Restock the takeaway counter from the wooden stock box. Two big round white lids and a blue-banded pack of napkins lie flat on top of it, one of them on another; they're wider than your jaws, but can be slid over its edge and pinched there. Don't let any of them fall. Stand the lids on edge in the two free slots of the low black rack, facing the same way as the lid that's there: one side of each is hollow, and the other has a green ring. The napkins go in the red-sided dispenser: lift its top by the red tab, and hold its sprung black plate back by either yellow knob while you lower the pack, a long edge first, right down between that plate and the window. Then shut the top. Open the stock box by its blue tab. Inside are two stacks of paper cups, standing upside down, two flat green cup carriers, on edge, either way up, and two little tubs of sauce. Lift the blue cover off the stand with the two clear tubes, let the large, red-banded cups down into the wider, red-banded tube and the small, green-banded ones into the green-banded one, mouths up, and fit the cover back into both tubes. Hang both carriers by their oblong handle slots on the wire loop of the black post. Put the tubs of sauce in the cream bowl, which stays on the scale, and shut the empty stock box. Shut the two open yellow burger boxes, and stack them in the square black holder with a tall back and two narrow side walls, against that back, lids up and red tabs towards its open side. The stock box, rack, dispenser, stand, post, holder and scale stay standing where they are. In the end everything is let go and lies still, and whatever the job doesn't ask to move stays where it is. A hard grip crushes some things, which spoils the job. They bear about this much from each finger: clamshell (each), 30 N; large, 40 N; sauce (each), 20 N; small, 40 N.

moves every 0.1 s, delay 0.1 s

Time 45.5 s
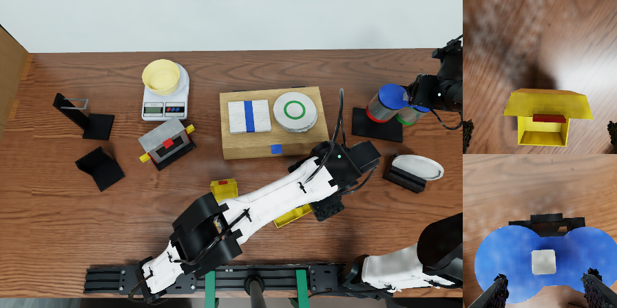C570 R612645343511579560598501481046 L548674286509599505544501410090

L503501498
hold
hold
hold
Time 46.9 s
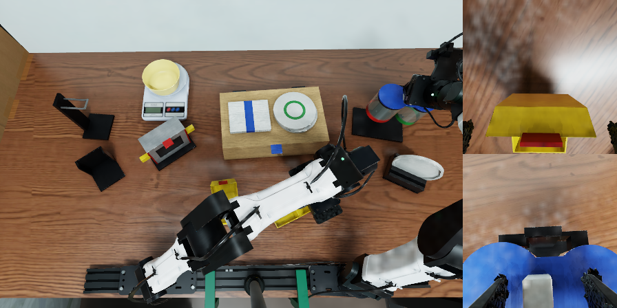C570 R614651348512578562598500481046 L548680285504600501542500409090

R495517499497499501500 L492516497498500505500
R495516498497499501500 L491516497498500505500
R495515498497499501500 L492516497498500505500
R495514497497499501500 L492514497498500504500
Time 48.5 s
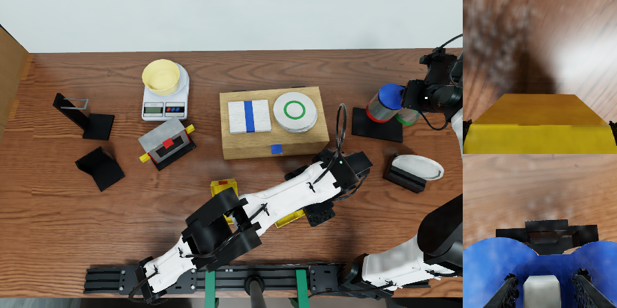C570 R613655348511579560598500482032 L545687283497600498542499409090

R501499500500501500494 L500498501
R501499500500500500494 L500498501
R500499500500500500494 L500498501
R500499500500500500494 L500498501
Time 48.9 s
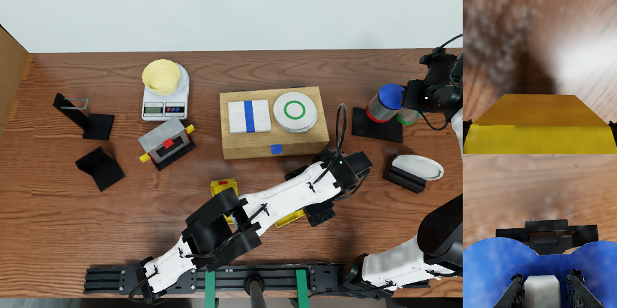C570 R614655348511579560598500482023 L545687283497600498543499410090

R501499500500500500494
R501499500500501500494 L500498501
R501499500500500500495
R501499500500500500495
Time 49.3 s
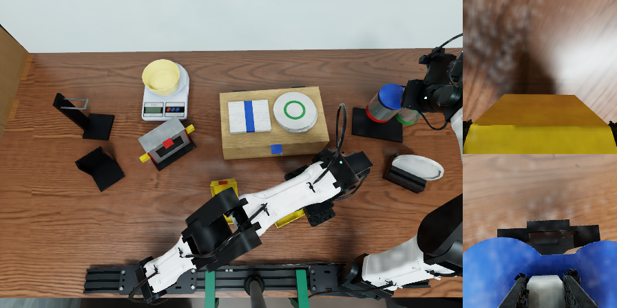C570 R613655348511579560598500482020 L545687283497600498543499410090

R501499500500500500507 L500498500500501500495
L501498500500501500495
L501498500500501500494
L501498500500500500494
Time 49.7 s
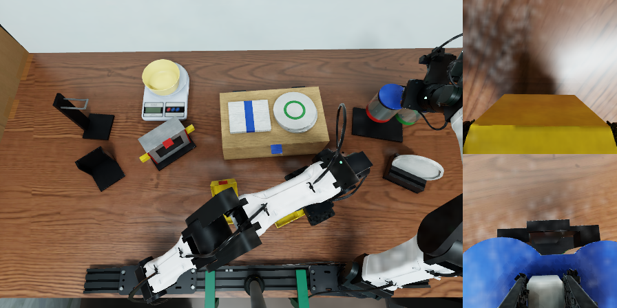C570 R613655348511579560598500482020 L545687283497600498543499410084

L501498501500500499494
L502498501500500499494
L501498500500500500494
L501498500500500500494
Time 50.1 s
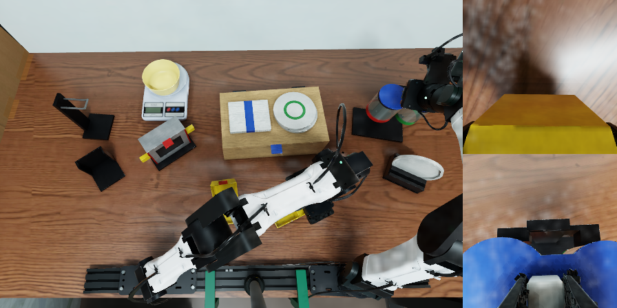C570 R613655348511580560598500482020 L545687283497600498543499410076

L502499501500500499494
L501500501500500500494
L500500500500500500494
L501500500500500500495
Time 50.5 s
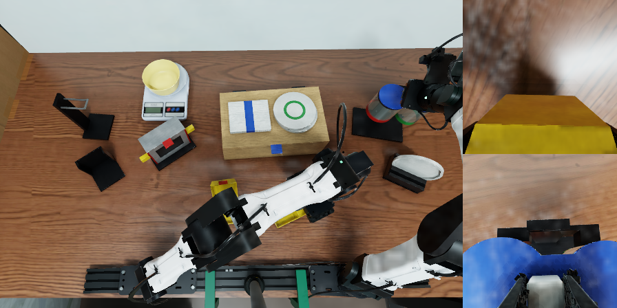C570 R613655348511580560598500482020 L545687283498600498543499410072

L500501500500500500507
hold
hold
hold
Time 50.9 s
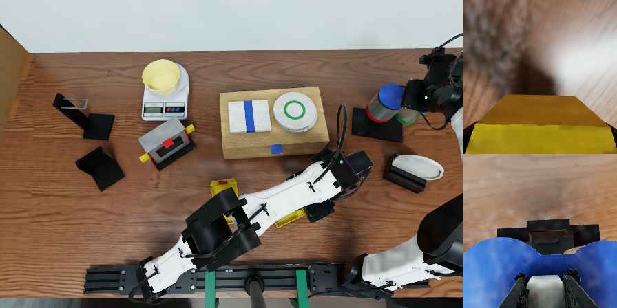C570 R613655348511580560598500482020 L545686284498600498543499410071

hold
R500498501 L496500499501500498500
R501497501 L492499498502500496500
R501495502 L483497493503500493500
R501492503 L476495489504500491500
R501488504 L473495487505500488500
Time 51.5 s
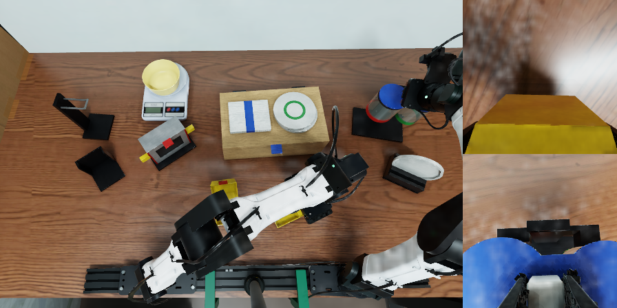C570 R613655348510580559598500482020 L544686283506600502543499409072

R502483504 L473495488506500486500
R498476497 L477496490508500483500
R494472489 L480497492509500480500
R484472469503499499500 L484498493509500479500
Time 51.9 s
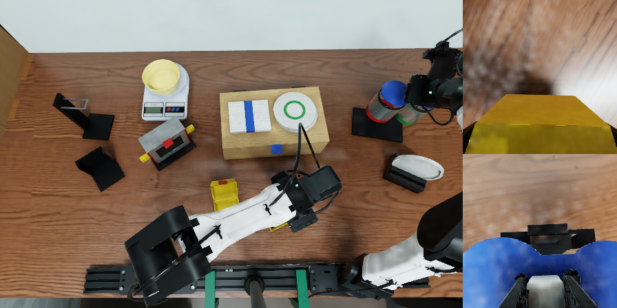C570 R613653348510581557598501482020 L538685280525596512543500410072

R476465453505498498500 L486498494509501478500
R467473438506496498500 L491498496509501478500
R462490434505494499500 L493497497509501478500
R460518438503492500500 L495497498509501478500
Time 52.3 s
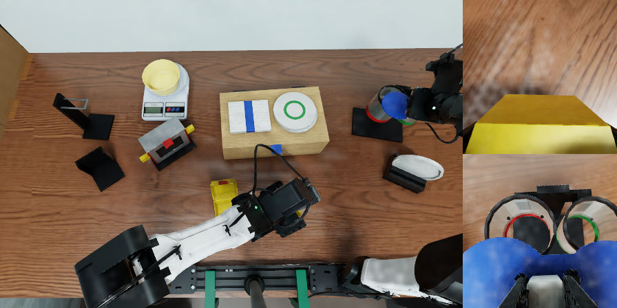C570 R607646333511580559598500482020 L537684280552582524543500410072

R458534443502490500500 L495497497509501479500
R459546449501490501500 L493500496509501480500
R460551453501490501500 L491503495508501481500
R465557465502490500500 L488508494507501483500
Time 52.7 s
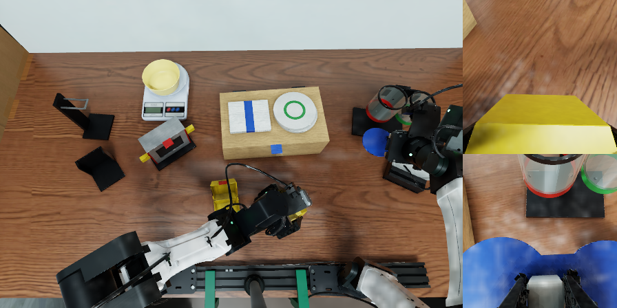C570 R596658314507580560599500489020 L539681281573560534542500409072

R468564472502490501500 L487512493506501485500
R474568486501492501500 L487520492504501490500
R478570494499493502500 L485526492502501493500
R483560498498495502500 L487525493500501496500
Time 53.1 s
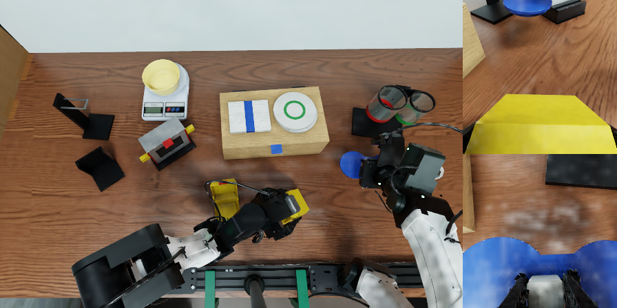C570 R588677309504577564600498496020 L538679280584536540542501409072

R487554493496497502500 L488524494498501499500
R491538492497498502500 L490520495497500502500
R494528491497499502500 L492515496497500502500
R495519491 L493511496
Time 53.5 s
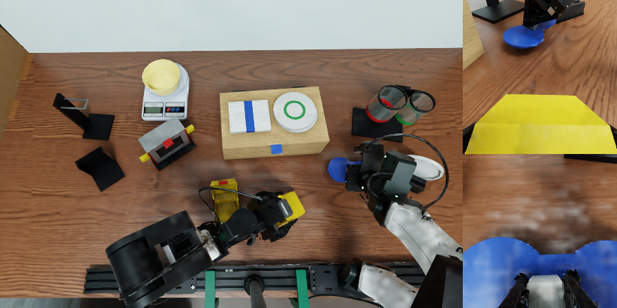C570 R585692310501578562600499500020 L536684280586532540542501409072

R495513492 L494509496
R495509492 L494509496
R495507492 L494509496
R495506492 L494509496498500502518
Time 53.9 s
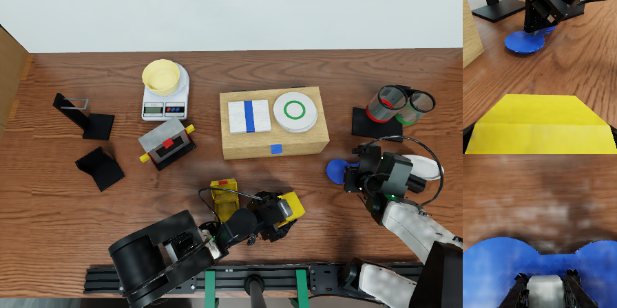C570 R585695310501579562600499500020 L536684280586532540542501409072

R495506492 L495507497498500501518
R495506492 L497504498499500501510
R496504494 L498503499
R496502495 L499502499
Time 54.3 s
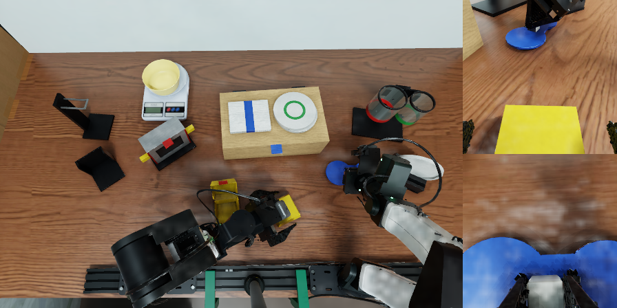C570 R585696309501579562600499500020 L535686279585534540542500409089

R496502495
R496502496500499501516
R497502497500499500516
R499499500500499500509
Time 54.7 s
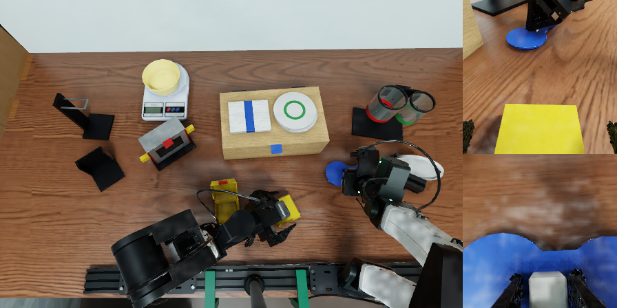C570 R584697308500579561600500500030 L535686279585534540542500409089

hold
hold
hold
L500499499499501502500
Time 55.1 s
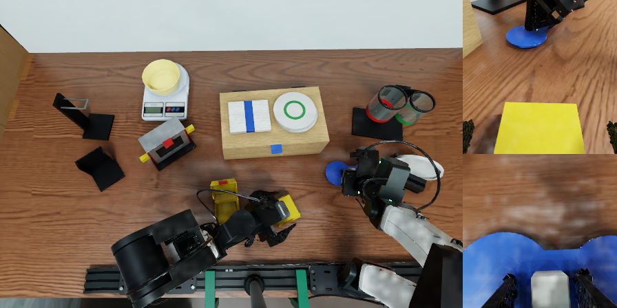C570 R584697308500579561600500500035 L535686279585534540542500409089

L499499499498501504500
L501492499497501507500
L503484501497501509500
R501499502 L506477503497501510500
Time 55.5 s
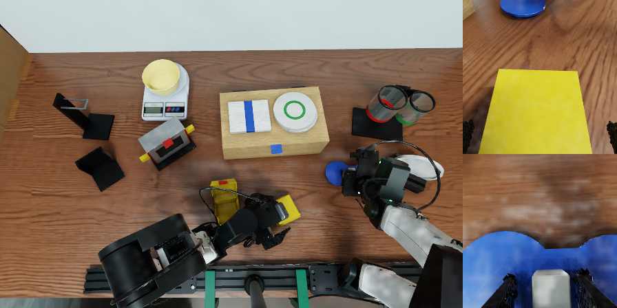C570 R584697307499579561600501500035 L531693276579550535542498409089

R501499502 L509473505497501510500
R501499502 L508474505497501513500
R501499502 L508475505496501515500
R501499502 L507475507496500517500
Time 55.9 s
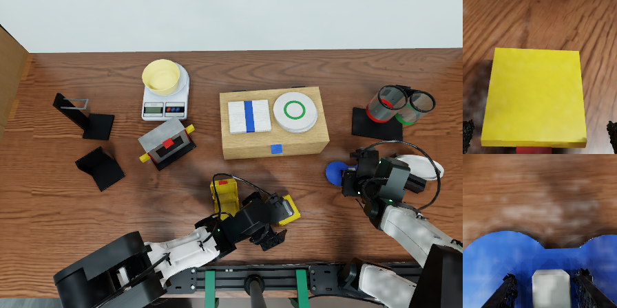C570 R584697307499579561600500500035 L529693275565571527542496409089

R501499502 L508475507495501518500
R501499502 L509477507498501514500
R501499502 L510483507499501510500
R501499502 L507492505501501507500
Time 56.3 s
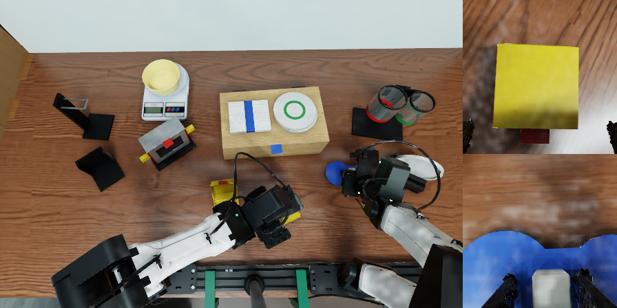C570 R584697307499579561600500500035 L528688275547586518543496410089

R501499502 L507494505503501503500
L508494505504501500500
L507494504503502500500
L507494504503502500500
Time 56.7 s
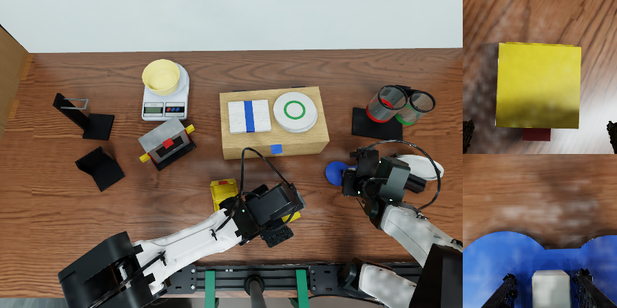C570 R584697308499579561600500501035 L528688275543589517543496410089

L507494504503502500500
L505495503503501500500
L502498501
hold
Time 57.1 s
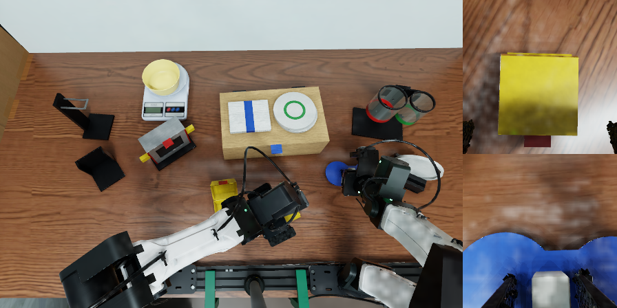C570 R584697308499579561600500501035 L529686276544588519542498409089

hold
hold
hold
hold
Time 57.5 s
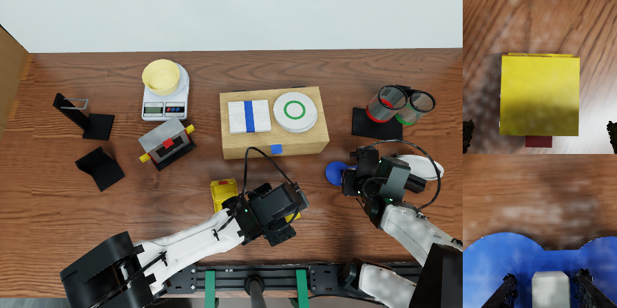C570 R584697308499579561600500501035 L529686276543588519542499409089

R501494499 L501502500
R502488497501501500500 L502504501499500501500
R502475496 L503509503499500502500
R501467497503501499500 L504511504499500503500
R502466501504501499500 L503510504
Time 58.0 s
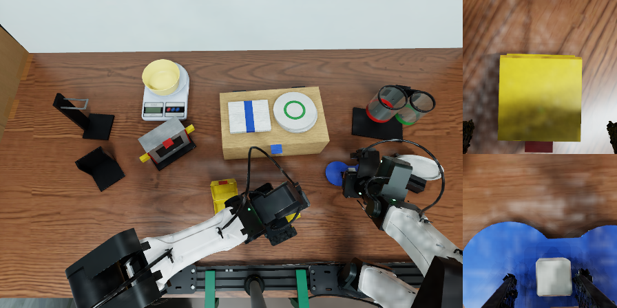C570 R583694305499581559600501501035 L530688277541589518542499409089

R503471502504501499500 L504511505499500502500
R502477499 L505512505499500502500
R502483499 L504509504
R503488501503501499500 L504508504
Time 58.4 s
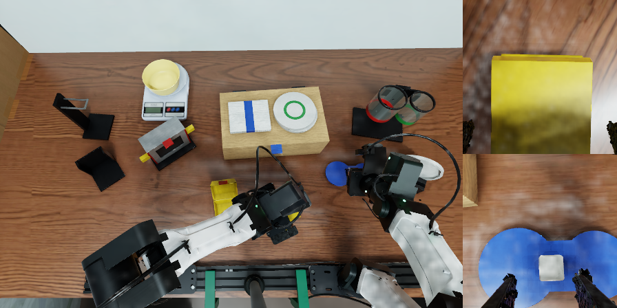C570 R583686305499580560600501501035 L531693277538591516541499409089

R503493501 L505506505
R503495500 L505508505500500499500
R503495500 L503506503
R502495500 L503505503
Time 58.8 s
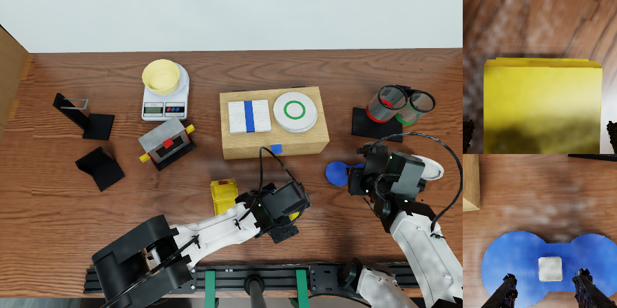C570 R584685306499580561600500500035 L531696278537592516541499409089

R501496500 L504505504
R501497500 L503506503
L502506502
L501505502
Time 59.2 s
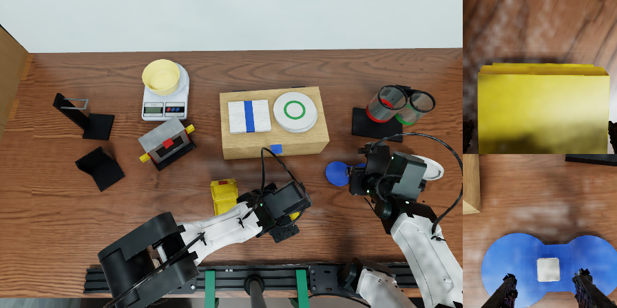C570 R584684306500579562600500500035 L532697278537591516541499409089

L500503502
L500502501
hold
L500501501
L500502501500500499495
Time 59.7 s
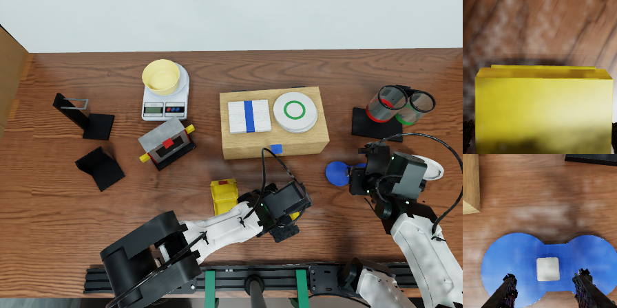C570 R584684306500579562600500500035 L533698278537591516541499409089

L499502501500500500495
L497503500499500500494
L497503500499500501494
L498502499499500501494
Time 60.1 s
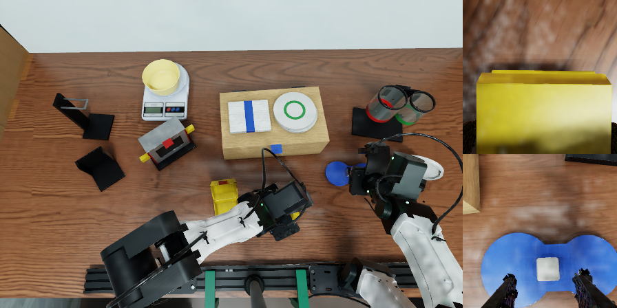C570 R584684306500579562600500500035 L533698279538591517541500409082

L498502499499500501494
L498501499500500500494
L498501499500500500494
L498501499500500500494
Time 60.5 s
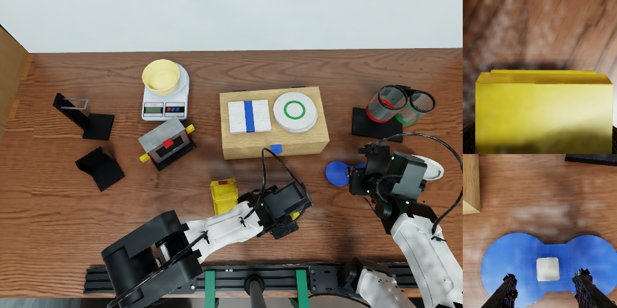C570 R584684306500579562600500500035 L533698279538591517541500409073

L499501499500500500494
L498501499500500500495
L499501499500500500495
L498501499500500500507
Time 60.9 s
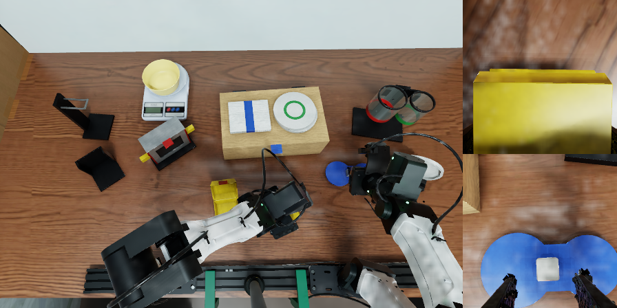C570 R584684306500579562600500500035 L533698279538591517541500409072

L498501499
L498501499
L498501499
L498501499
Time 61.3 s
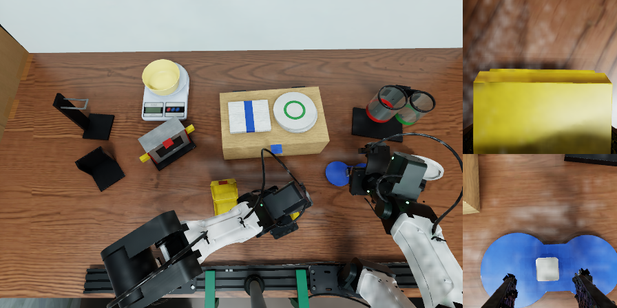C570 R584684306500579562600500500035 L533698279538591517541500409072

hold
L498501499
L498501499
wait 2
R494492505499499500515 L499496499
R487484510498498500515 L499492499
R474470524498498500507 L498476500500499500500
R462463534496498501500 L498460501
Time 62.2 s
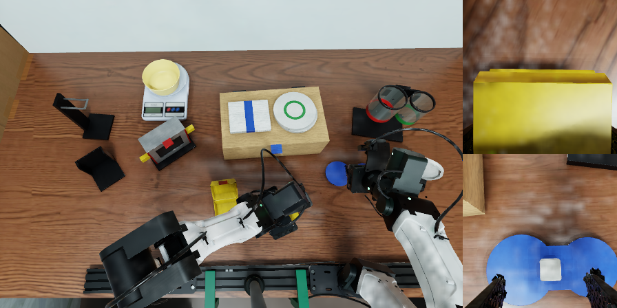C570 R582680307500580560600499502049 L532698278537592516541499409072

R454465543494500501500 L488446503502494496500
R452471546493502501500 L484434508506489492500
R450479548492503500500 L468430510509483489500
R450483549491504500500 L451439508508478491500
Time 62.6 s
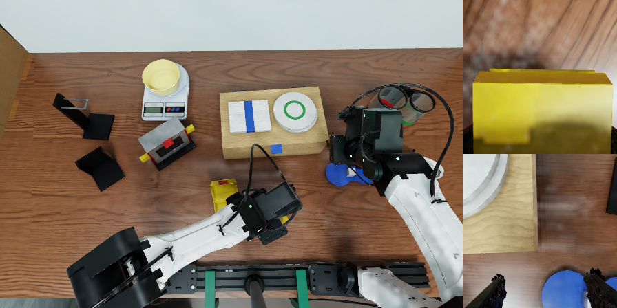C570 R566666321495584555600500509049 L522687274532594515544499410072

R449491549491504500500 L437453508508472494500
R449498549492503500500 L434460510508469494500
R459508538493503500500 L431464512509465494500
R469515528494502500500 L428467513510463494500
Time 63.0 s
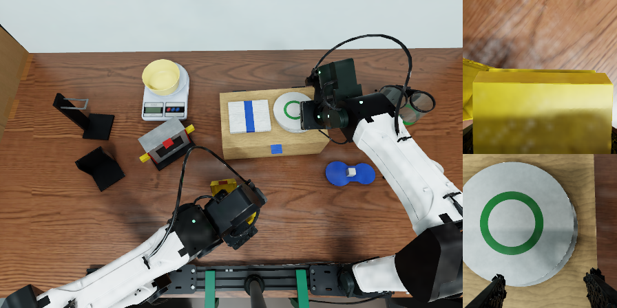C570 R548660338495588547600501509049 L499674273528592527566502425072

R483515514496502499500 L427470515511461495500
R491513506497502499500 L425473517511459495500
R495511501 L426476519511459496500
R496510500 L427478518510460497500
